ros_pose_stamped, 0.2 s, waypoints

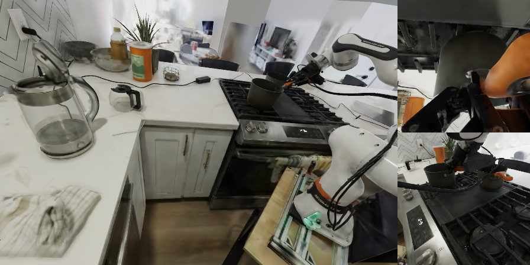R 454 398 167, -58 41 -70, -57 -82 0, 29. Camera -642 217 467, 64 45 -62, 66 -74 15
pose: {position: {x: 0.4539, y: 0.3978, z: 0.1670}, orientation: {x: -0.881, y: 0.276, z: 0.367, w: 0.116}}
gripper: {position: 0.0291}

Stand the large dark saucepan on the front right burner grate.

pose: {position: {x: 0.4540, y: 0.3977, z: 0.1999}, orientation: {x: -0.871, y: 0.270, z: 0.392, w: 0.119}}
gripper: {position: 0.0000}
